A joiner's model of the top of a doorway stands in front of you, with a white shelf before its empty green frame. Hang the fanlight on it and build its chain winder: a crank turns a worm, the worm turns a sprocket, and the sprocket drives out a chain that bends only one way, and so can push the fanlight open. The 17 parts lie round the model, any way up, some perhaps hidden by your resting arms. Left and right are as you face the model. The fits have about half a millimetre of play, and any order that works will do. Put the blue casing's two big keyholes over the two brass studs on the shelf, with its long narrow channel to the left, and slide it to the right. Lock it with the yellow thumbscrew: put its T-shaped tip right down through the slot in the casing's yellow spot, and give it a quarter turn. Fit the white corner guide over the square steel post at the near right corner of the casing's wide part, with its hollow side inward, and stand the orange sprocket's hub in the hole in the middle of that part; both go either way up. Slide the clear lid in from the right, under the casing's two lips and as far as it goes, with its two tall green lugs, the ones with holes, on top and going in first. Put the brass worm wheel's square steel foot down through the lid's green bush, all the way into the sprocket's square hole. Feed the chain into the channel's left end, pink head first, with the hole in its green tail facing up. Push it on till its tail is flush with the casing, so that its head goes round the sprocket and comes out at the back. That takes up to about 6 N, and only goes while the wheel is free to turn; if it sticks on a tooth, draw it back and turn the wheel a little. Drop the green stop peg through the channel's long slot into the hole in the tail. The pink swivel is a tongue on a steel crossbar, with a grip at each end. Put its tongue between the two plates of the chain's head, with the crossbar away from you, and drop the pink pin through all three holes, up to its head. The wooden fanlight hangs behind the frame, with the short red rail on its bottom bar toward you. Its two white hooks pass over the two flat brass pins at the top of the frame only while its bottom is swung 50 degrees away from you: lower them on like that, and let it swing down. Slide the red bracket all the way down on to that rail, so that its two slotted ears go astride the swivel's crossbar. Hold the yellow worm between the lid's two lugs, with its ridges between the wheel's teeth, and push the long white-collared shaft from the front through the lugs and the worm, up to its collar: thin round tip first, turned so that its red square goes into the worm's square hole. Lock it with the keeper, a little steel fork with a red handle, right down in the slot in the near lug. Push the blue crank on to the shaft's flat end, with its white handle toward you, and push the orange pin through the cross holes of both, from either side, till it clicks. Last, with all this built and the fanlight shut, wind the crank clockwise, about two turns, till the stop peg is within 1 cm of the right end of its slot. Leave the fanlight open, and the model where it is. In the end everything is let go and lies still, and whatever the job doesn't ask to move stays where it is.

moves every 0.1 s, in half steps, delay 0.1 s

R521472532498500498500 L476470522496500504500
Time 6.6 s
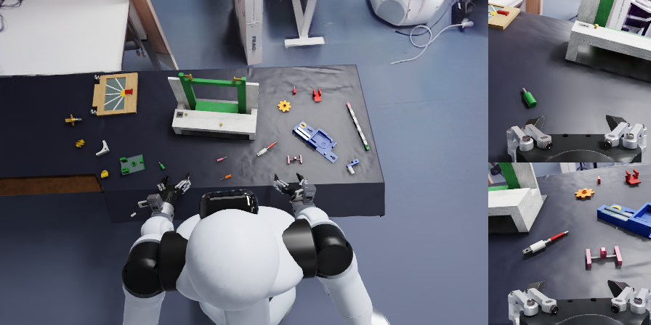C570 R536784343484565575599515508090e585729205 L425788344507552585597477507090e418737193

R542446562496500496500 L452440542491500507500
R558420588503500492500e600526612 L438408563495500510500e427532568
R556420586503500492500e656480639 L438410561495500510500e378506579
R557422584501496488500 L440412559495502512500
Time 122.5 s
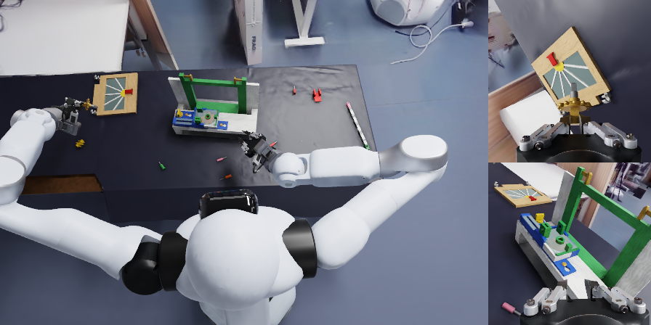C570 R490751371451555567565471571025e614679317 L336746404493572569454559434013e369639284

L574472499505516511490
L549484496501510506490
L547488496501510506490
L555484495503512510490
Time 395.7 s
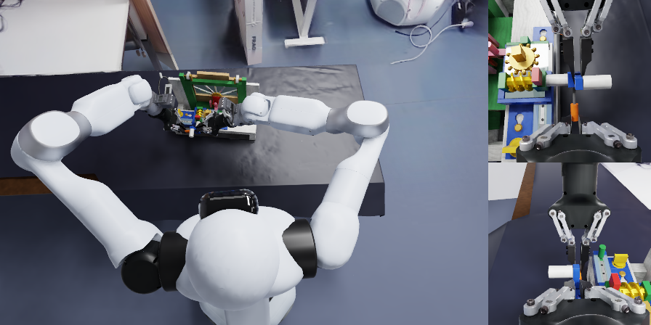C570 R445758378421562506507499600009e582680343 L435766382533595498491500400010e388641313

L506496501
L506496501
L506496501
L506496501
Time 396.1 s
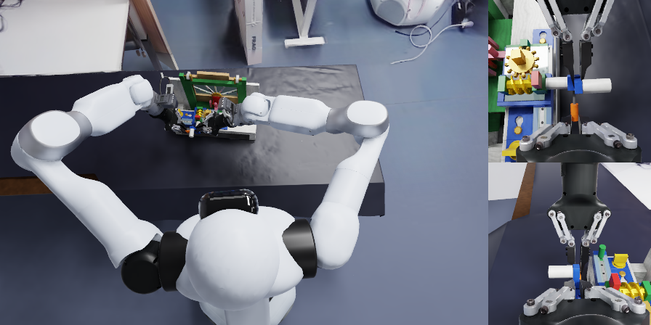C570 R445758378421562506507499600009e582680343 L436765382532595498491500400010e388641313

L506496501
L508496501
L512494499
L514494499
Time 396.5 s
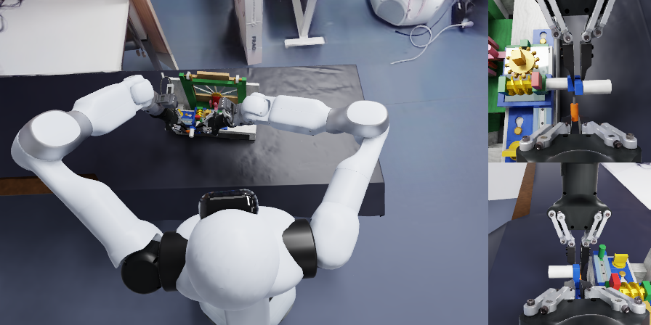C570 R445758378421562506507499600009e582680343 L437765382532595498492500400010e389640313

L512494499
L512494501
L514494499
L516494499
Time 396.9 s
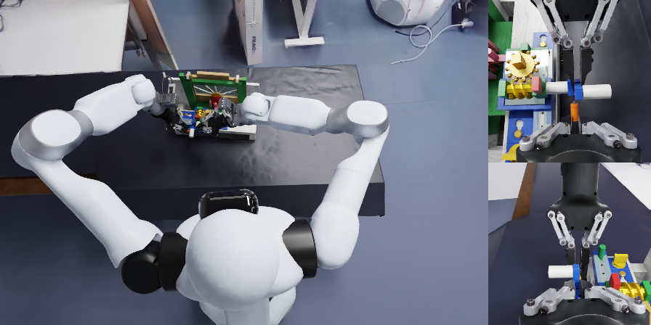C570 R445758378421562506507499600009e582680343 L437765382532595498492500400010e389640313

L516492499
L516494499
L516494499
L518492500
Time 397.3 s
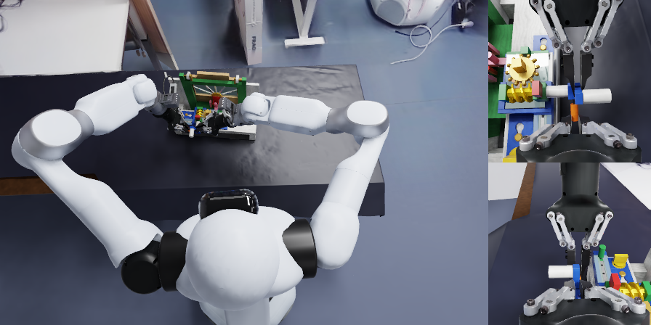C570 R445758378421562506507499600009e582680343 L438764382532595498492500400010e390639313

L518492500
L500500500500500500491
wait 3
L504498500
L506498501
L508496499
L512496499
L514496499
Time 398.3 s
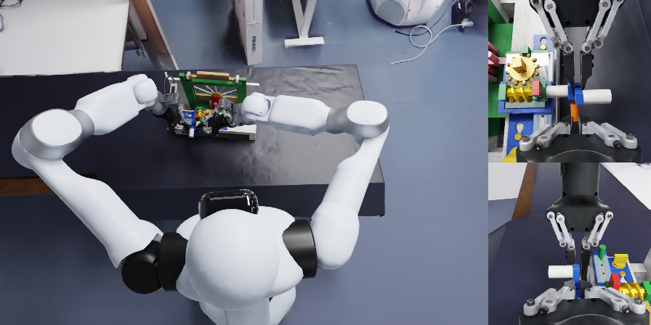C570 R445758378421562506507499600009e582680343 L438764382531595498493500400010e390639313

L516494499
L518494498
L520492498
L522492498
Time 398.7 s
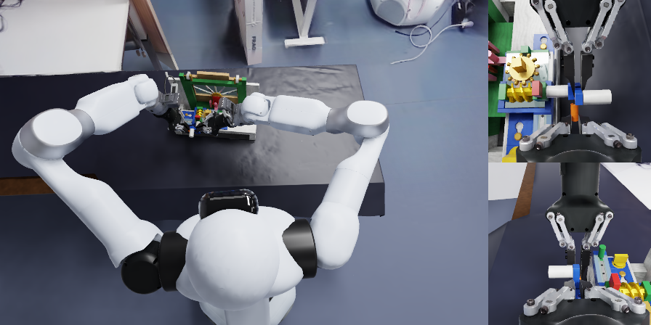C570 R445758378421562506507499600009e582680343 L438764382530595498493500400010e390639313

L524492498
L526490498
L528490499
L528490499
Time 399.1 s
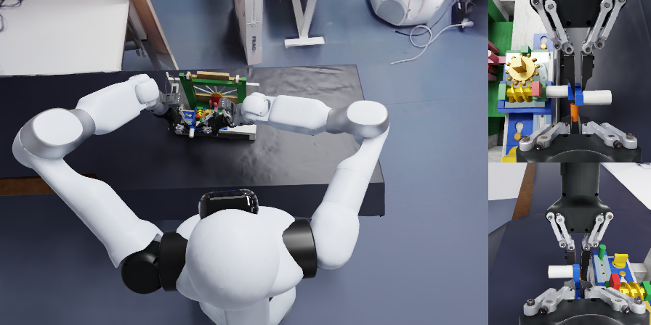C570 R445758378421562506507499600009e582680343 L439764382529596498494500400010e391639313

L526490498
L512494499
L510494499
L510494499
L510494499
L510494499
L510494499
L506496501
L500498500
L500498500500502498514
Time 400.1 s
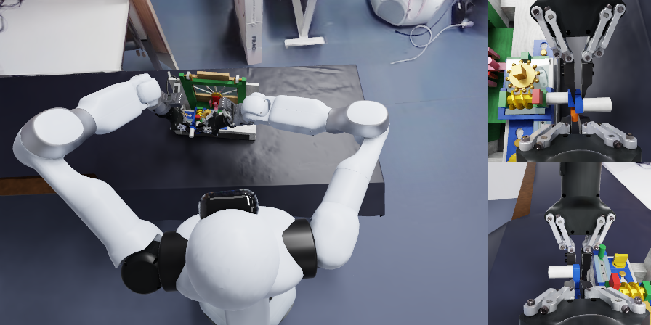C570 R445758378421562506507499600009e582680343 L441763382531595498493500400010e391638314

L502498500500500500511
L502498500500500500508
hold
hold
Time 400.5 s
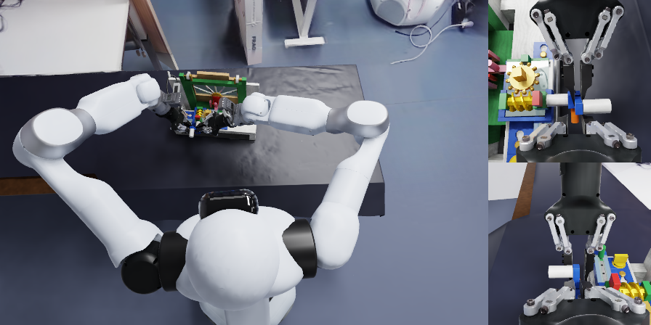C570 R445758378421562506507499600009e582680343 L442763382532595498492500400019e391638313

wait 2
R500502502500500500514
R500502502500500500513
R500502502500500500510
R498500496
R499500494
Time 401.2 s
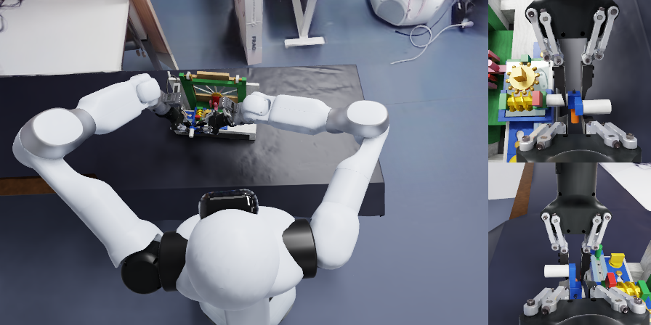C570 R445758379422562507507499600020e582680343 L441763382531595498492500400019e391638313

R499500494
R497500494
R499500494 L484480501
R498500496 L470458503
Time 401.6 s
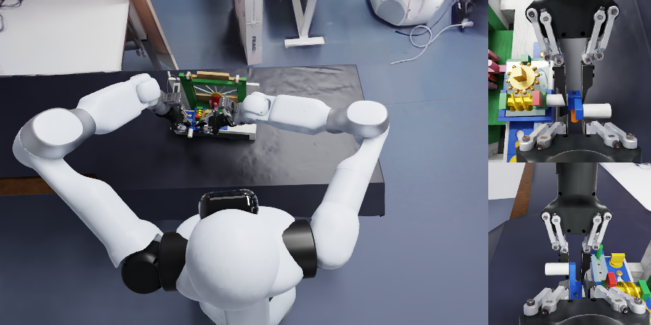C570 R445758379422562506507499600020e583679343 L441763381531595497492500400019e390638312

R521482494 L453446506508496497500
R545464494 L445446503513494493500
R538460498492514501500 L445458491519492488500
R517466494482526500500 L449468485524492482500
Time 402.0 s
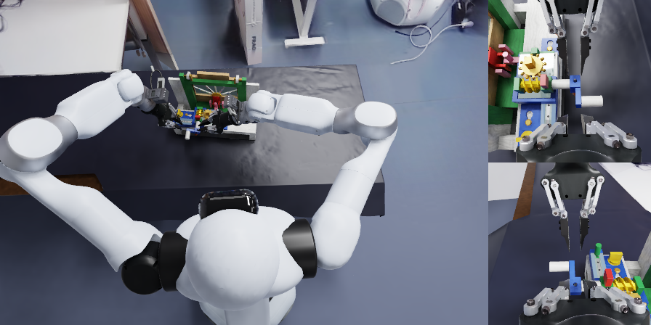C570 R451753379422562508512502599020e588677340 L430751382536593507496509401019e381636300

R501472484480528500500 L446470477524490480500
R497474488482528500500 L446468479524490482500
R495480486480528502500 L448466481526490482500
R495484486480530504500 L448468481526490480500e433568377
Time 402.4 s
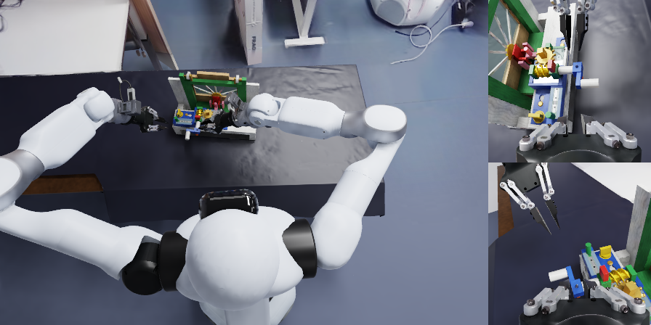C570 R451749377424563515530515594020e591678338 L420745379545586524503525403019e368640281

R495486487482530504500 L453472482526490480500e441584380
R495486486482528504500 L459472486526490480500
R495490489490516503500 L481482490515496487500
R497492490490518503506 L496494496505498494500
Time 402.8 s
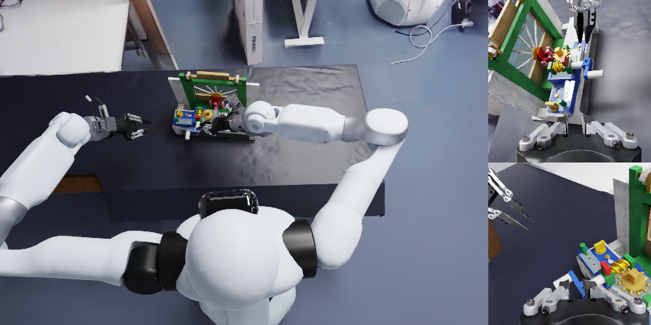C570 R450747376426564522548527583020e592680337 L410740376553574541513541410019e357655259

R497492492484528505506e498500502
R493492485483530506506e496506502
R493494485483528506500
R492496481481528508500
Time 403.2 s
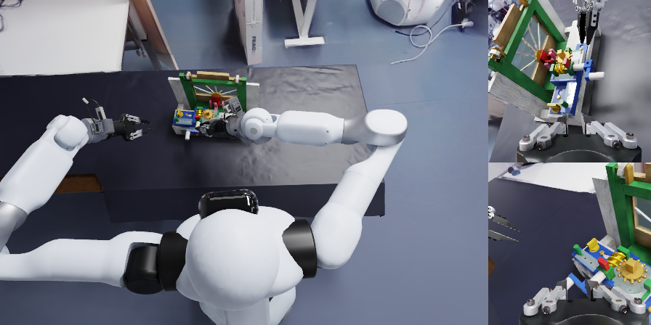C570 R450745375429564530563538568027e592681338 L410739376553573543514542410019e356657257

R492496483483530508500
R492500481483530508500
R492500481483528510500
R493502485485528513505e488542503
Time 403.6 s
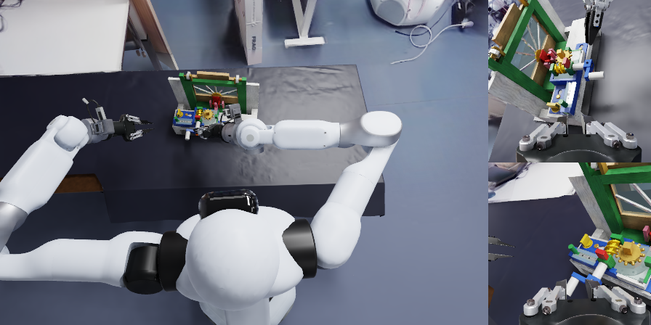C570 R449745373433564538573549546028e590686338 L410739376553573542514542410019e356657257

R493504485485530511505e486546503
R492508481483530512500
R490504483485528515500
R495510486485530513500
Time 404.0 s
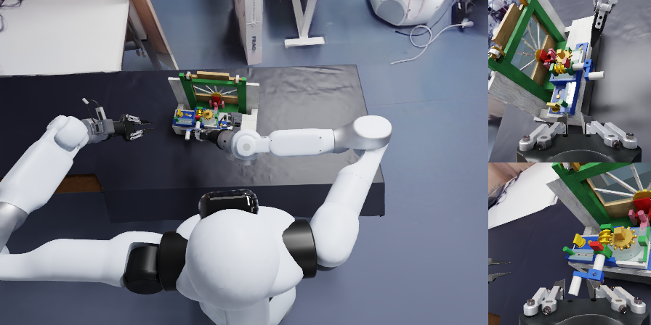C570 R448746371437563546577560523032e587693339 L410739376553573542514542410019e356657257

R493510485485530513500
R493512485485528515500
R495512487487528515500e478558494
R497508490491516509500e487550491
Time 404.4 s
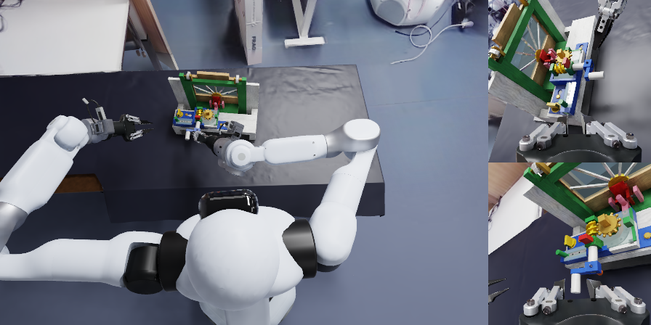C570 R447748370443562554572570496032e582701340 L410739376553573542514542410019e356657257

R493504489496504504500
hold
hold
hold
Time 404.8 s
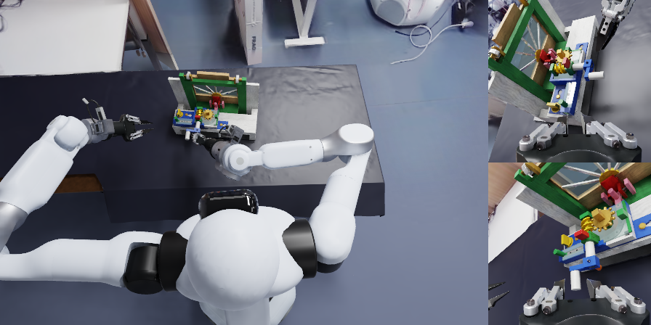C570 R446749369443562554571571494032e580706339 L410739376553573542514542410019e356657257

hold
R486518505
R471534505
R469542505e472544495
R480532504e481544490
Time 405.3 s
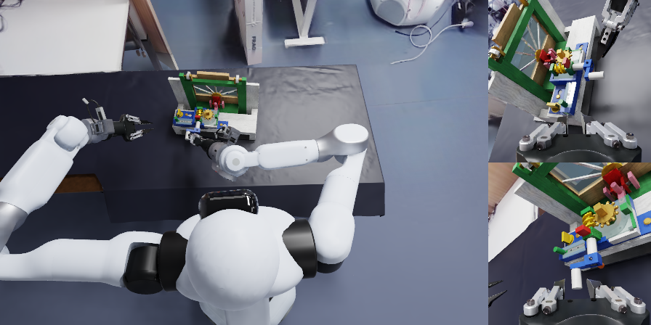C570 R442753370443561554571571495032e577709340 L410739376553573542514542410019e356657257

R485524509
R487516513
R487514513
R489512509e493526491
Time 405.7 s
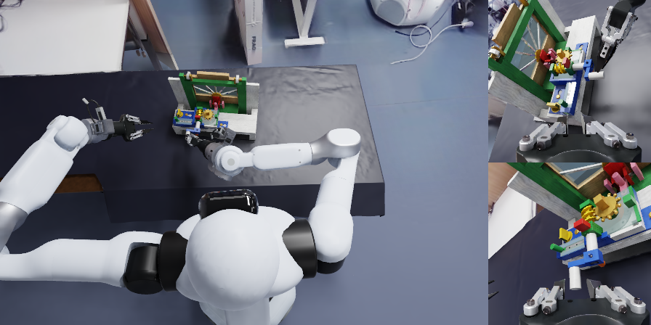C570 R439757372443562554570571494032e574715338 L410739376553573542514542410019e356657257

R493510507e495528487
R493510505
R491508509
R491510509
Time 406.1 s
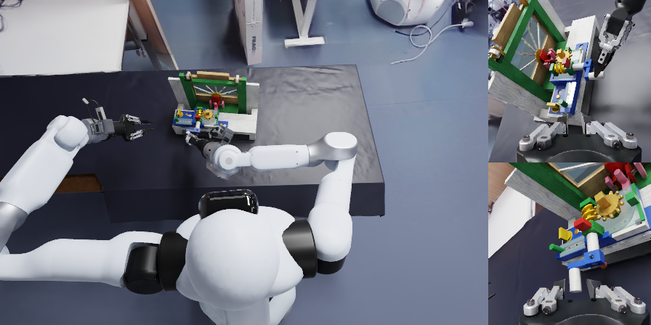C570 R438759373443562554571571494032e572718337 L410739376553573542514542410019e356657257

R495508506
R498506502500500500468e499514494
R498502500500500500468e501512494
R498502500500500500479
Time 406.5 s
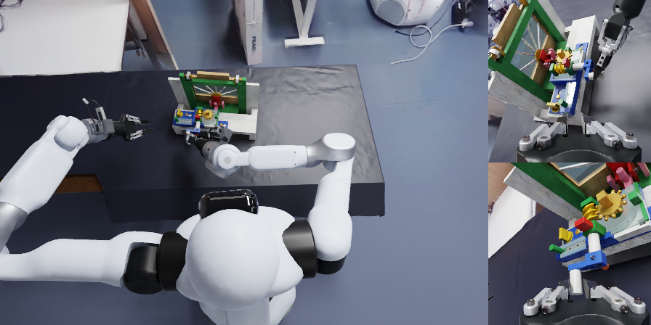C570 R437760374443562554571571494019e572719337 L410739376553573542514542410019e356657257

R498500500500500500484
R500500500500500500484
R500500500500500500484
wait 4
R506488499
R512474499
R520468498
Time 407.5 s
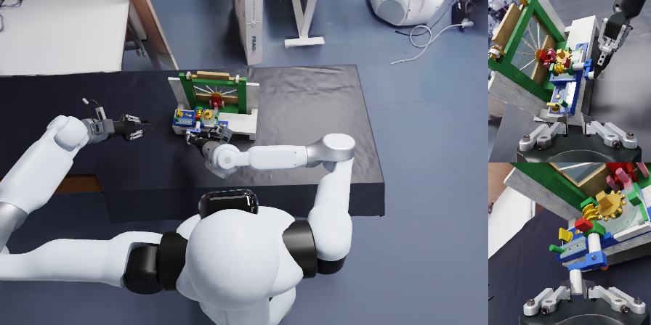C570 R438758374443562554570571494017e573719337 L410739376553573542514542410019e356657257

R528474497
R534482497e538502483
R539490496e540506478
R541502496
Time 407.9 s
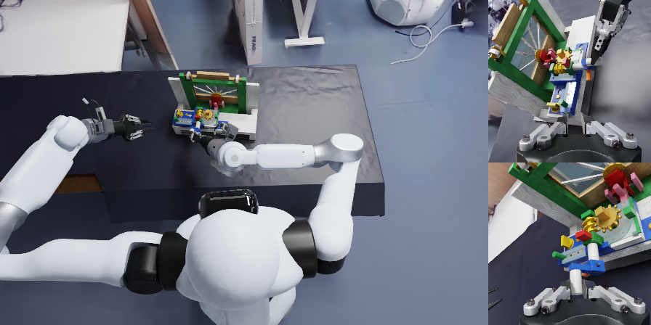C570 R443754374443561555570571494017e577718335 L410739376553573542514542410019e356657257

R541510496
R537522495
R533528495
R525536494
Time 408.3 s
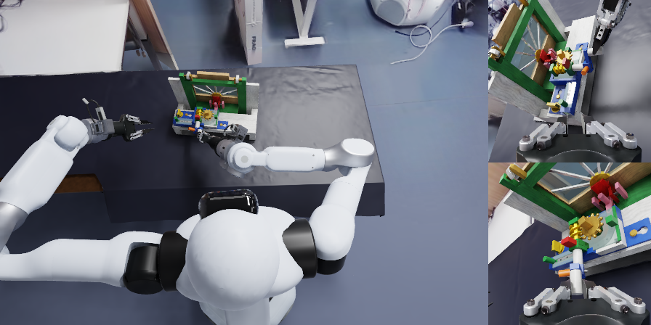C570 R451756373443561555570571494017e585719331 L410739376553573542514542410019e356657257

R518540496
R508542497e510522479
R500544498e502526482
R490540499
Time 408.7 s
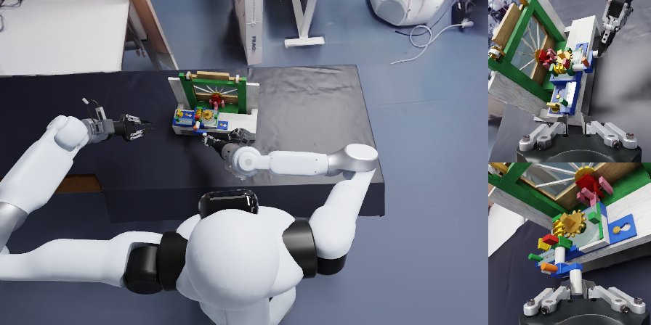C570 R453764373443561555570571494017e587721328 L410739376553573542514542410019e356657257

R482536500
R474530500
R470524501
R466514503
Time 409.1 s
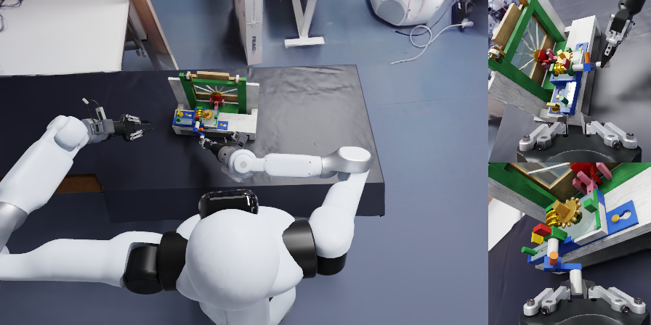C570 R448769373443561554570571494017e582725328 L410739376553573542514542410019e356657257

R464508503
R464496503e465516507
R464488503e465514507
R468478501
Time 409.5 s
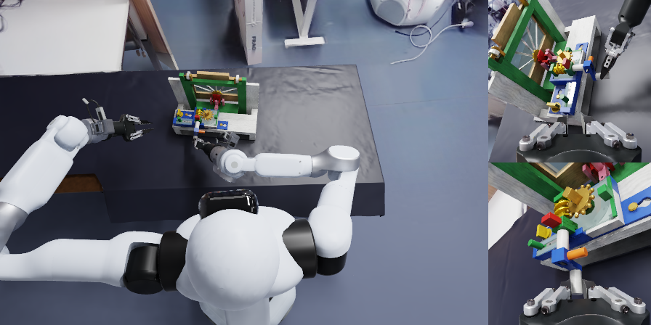C570 R441769374443562554571571494017e576727330 L410739376553573542514542410019e356657257

R474472502
R480464500
R486458501
R496454500
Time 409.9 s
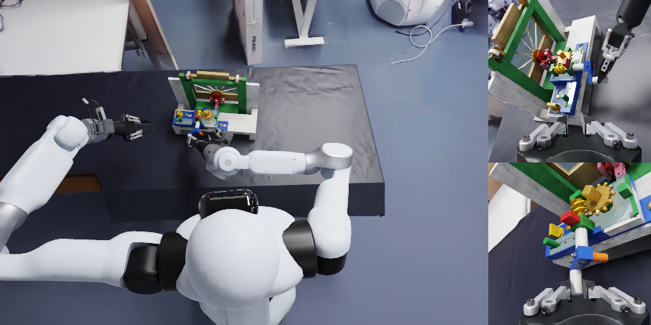C570 R437765374444562554571570493017e571727332 L410739376553573542514542410019e356657257

R504454500
R516462499e516496497
R524468498e525498492
R532476497
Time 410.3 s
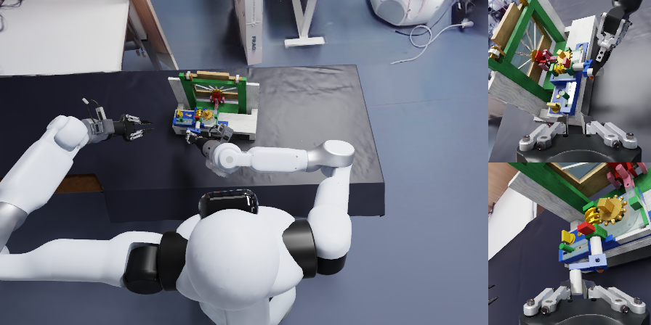C570 R438756374443561554570571494017e572725333 L410739376553573542514542410019e356657257

R538484498
R541496496
R543504496
R539516496
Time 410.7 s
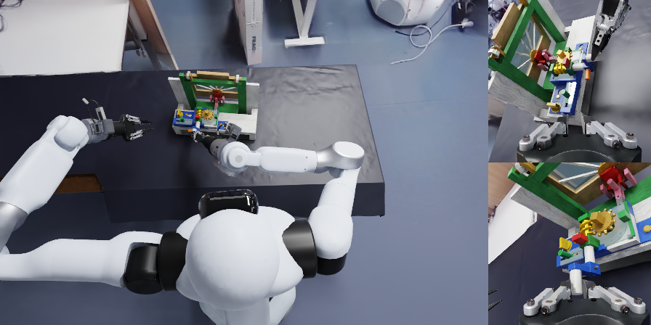C570 R445753373443561555570571494017e579724331 L410739376553573542514542410019e356657257

R537524495
R530532497
R524538496e527516470
R514542495e517522471
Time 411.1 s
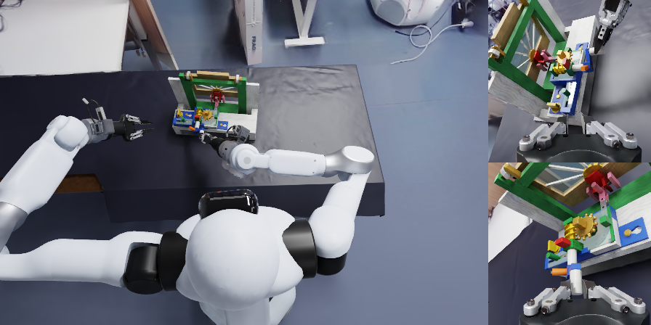C570 R452757373443561555570571494017e585724327 L410739376553573542514542410019e356657257

R508544497
R498542498
R490540499
R480536500
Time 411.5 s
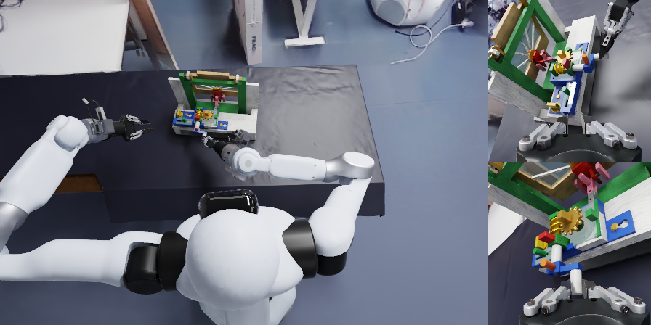C570 R452766373443561555570571494017e586728324 L410739376553573542514542410019e356657257

R474530502
R468522503
R464514503
R464504503e463520505
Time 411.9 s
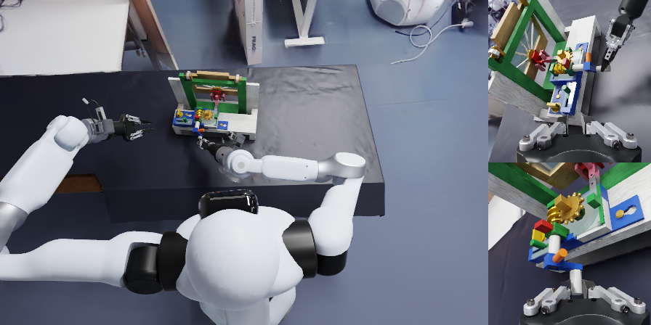C570 R445770373443561554570571494017e580731325 L410739376553573542514542410019e356657257

R464496503e463518505
R468484503
R470478503
R476468502
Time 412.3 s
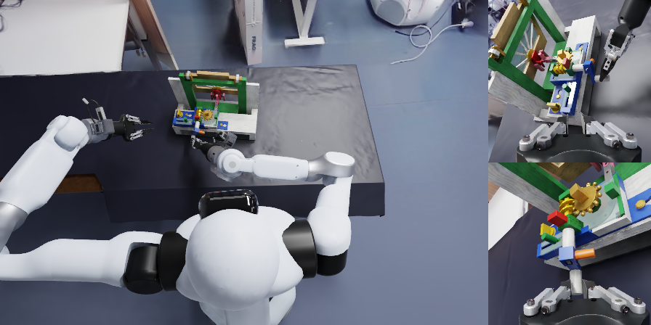C570 R440768374443562554571570494017e574733326 L410739376553573542514542410019e356657257

R482462500
R490456501
R496452500
R508454499
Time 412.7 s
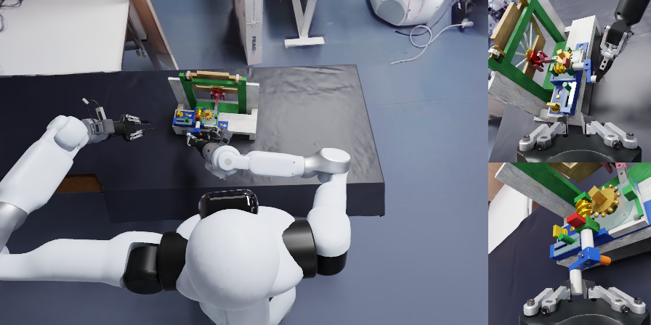C570 R437761374443562554571570494017e571731329 L410739376553573542514542410019e356657257

R518460498
R528470499e525498490
R534478497e532502485
R530490497
